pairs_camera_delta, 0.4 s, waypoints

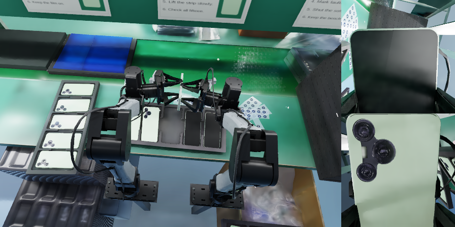R 50 -81 761, -95 -25 20, -4 70 72, 70. L 31 -99 777, 99 -10 13, 3 -69 -72, 70. Camera 832, 1 -51 -86

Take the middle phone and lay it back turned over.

R: position x=+0 y=-1 z=-1 rotation rx=+0.5 ry=+0.2 rz=-0.1 grip=+28 | L: position x=+0 y=+2 z=+2 rotation rx=-0.9 ry=-0.1 rz=+0.0 grip=-10
